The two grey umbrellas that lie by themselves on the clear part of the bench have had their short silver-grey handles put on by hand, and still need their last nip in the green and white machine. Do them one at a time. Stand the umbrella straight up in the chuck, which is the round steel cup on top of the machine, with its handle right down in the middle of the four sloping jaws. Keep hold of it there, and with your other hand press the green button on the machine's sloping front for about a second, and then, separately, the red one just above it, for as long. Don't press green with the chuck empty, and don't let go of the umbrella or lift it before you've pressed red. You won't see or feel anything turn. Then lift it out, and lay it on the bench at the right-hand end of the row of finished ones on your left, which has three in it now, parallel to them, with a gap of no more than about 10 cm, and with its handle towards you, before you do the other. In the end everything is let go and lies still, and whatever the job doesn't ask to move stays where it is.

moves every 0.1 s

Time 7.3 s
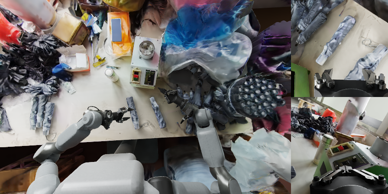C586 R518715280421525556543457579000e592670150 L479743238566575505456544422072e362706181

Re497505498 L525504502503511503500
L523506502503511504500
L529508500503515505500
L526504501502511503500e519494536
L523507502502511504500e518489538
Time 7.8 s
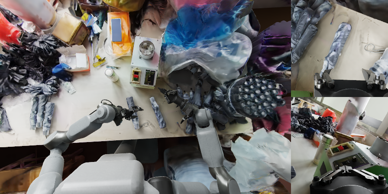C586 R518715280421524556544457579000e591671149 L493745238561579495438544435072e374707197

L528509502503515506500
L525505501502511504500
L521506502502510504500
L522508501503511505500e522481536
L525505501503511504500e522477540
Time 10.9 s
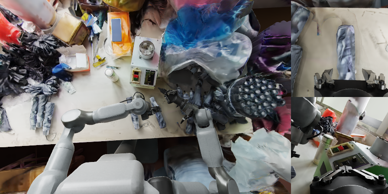C586 R518715280421524556543457579000e591672149 L522762237544588481413537467072e404691228

L505508498
L504507498
L503506499
L503505499
L503505499
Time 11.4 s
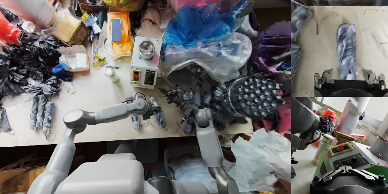C586 R518715280421524556543457579000e591672149 L524765237544588481413537467072e406692228

L503505498
L503505498
L502502499
Le499497503
hold
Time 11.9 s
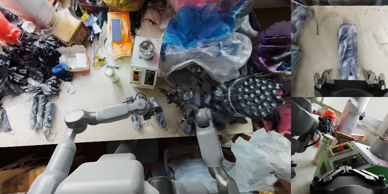C586 R518715280421524556543457579000e591672149 L525766236545587480413537467072e407692228

hold
hold
hold
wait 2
L499501500500500500460
L499501500500500500460
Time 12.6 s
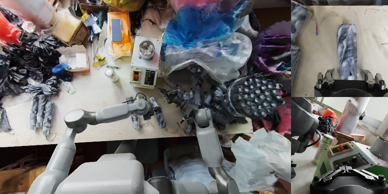C586 R518715280421524556543457579000e591672149 L525766236544588480413537467055e407692228

L500501500500500500460
L501499500500500499460
L501499500500500499460
L500500500500500500460
L500500500500500500460
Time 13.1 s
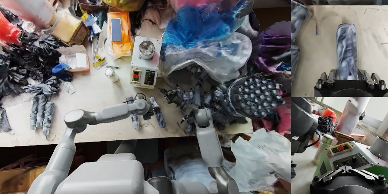C586 R518715280421524556543457579000e591672149 L525766236545587481413537467047e405692228

L498484504498496495490
L496469508496493491490
L495454513494490487490
L497446512493489484490
L495445513493488484490
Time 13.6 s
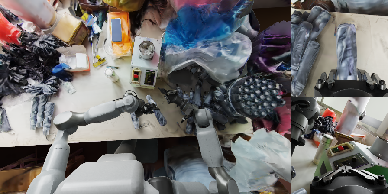C586 R518715280421524556543457579000e591672149 L521750242562576482427548451047e392693225

L495445513493488484490
L495444512493489484490
L494445513494489484490
L494445513494489484490
L494445513493488484490
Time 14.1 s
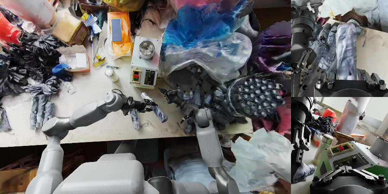C586 R518715280421524556543457579000e591672149 L517724249583555490454557432047e377696216

L494444516493488484490
L494445517494489485490
L493447522494488485490e494512480
L493448525494488484490e499514480
L494452531493488484490
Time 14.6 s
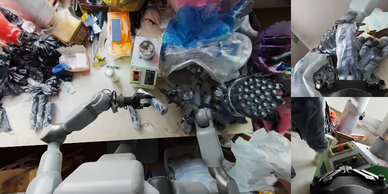C586 R518715280421524556543457579000e591672149 L513700260595531504485556418047e373701208

L495454536493488484490
L495456542493488484490
L495459545493488485490
L495461549494488485490
L496461549494488485490
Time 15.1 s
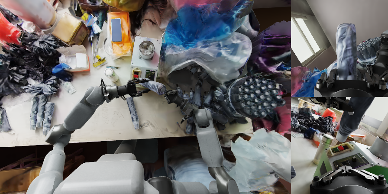C586 R518715280421524556543457579000e591672149 L510680281597506523517546413047e379704206

L495461549493488485490
L495460549493488485490
L495460549493488485490
L495460548494489485490
L495466542495490487490
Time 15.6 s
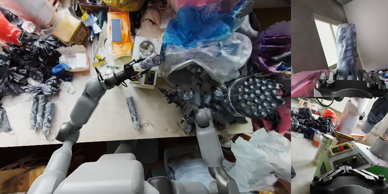C586 R518715280421524556543457579000e591672149 L507663305589486542545528415047e390706209

L495474537495491489490e510493513
L496480530496493491490e502491514
L497484531497494492490
L498488531497494491490
L498489530497494491490
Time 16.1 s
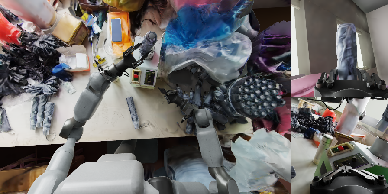C586 R518715280421524556543457579000e591672149 L505656321580476555558514420047e396704213

L498492519498496495490e496490512
L498494515498497496490e490488513
L499497515499497496490
L500499514499497496490
L500498511499498496490e497492509
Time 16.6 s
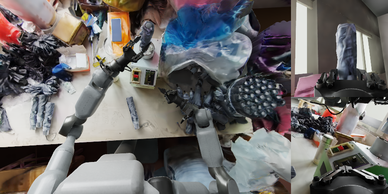C586 R518715280421524556543457579000e591672149 L504656330575473560564507423047e396701217

L499496510499498497490e491490511
L500497508500498498490
L501496505
L500497505500499498490e495492508
L500496505e492490509
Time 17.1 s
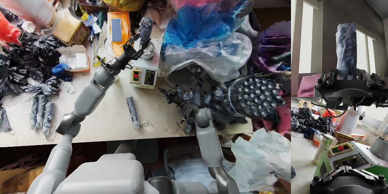C586 R518715280421524556543457579000e591672149 L503656333572471563566504425047e394698220

L500495505500499498490
L500495504
L501495502e496494505
L500495501e495494505
L500495500
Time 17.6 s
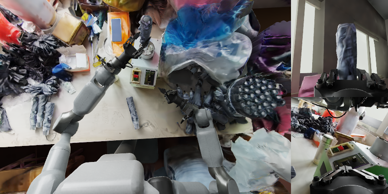C586 R518715280421524556543457579000e591672149 L503656335571471564567502426047e392696222

L500495500
L500495500
L500494499
L500496499
L500497499
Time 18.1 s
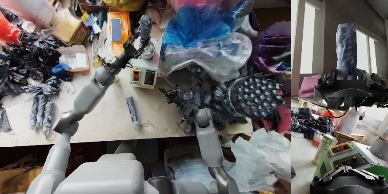C586 R518715280421524556543457579000e591672149 L503656335571470563567502426047e392696222

L500498500
hold
hold
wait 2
R486501506501505501500
R472502512501510502500
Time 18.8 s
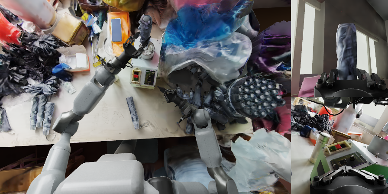C586 R516716282425524561548457576000e590674148 L503655335571470563567502426046e392696222

R467500507501507503500
R467499507502507502500 L503508502501500499490e496494505
R467501512502510502500 L505516504502500498490e500495505
R467499508501508503500 L505521505502500499490
R468499508501508503500 L502526504
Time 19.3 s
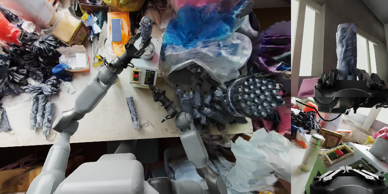C586 R502718287435522573561457567000e582684146 L504659336570465562567503426046e392695224

R469499511502509502500 L502527501
R468498508502507503500 L500529501e496499500
R480497505501504502500e474527495 L500518500e493495503
R484498504501504502500e471526494 L500512501
R486497507501505502500 L500508501
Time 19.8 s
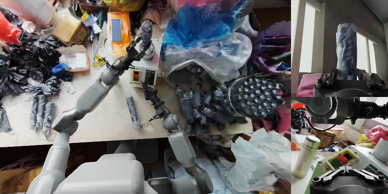C586 R492719291443520580568456559000e571697144 L505667336570465562567502426046e392695224

R484498505501504502500 L500510501
R487497504501503501500e474519496 L500511501
R489499502501502501500e471520493 L499511501e494495504
R492497503501503502500 L499510501e493493505
R494498503500503502500 L500509502
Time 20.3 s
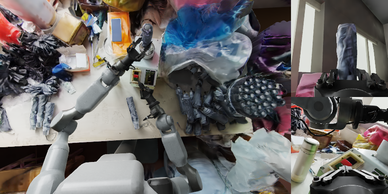C586 R487719292448518583572457555000e561704143 L505669335571465562566502425046e391693225

R493498502 L499509502
R492498502501501501500e476513495 L498510502
R493499502501502500500e471515494 L498510502
R496498503 L498510502e495495504
R498498501 L499509502e495495504
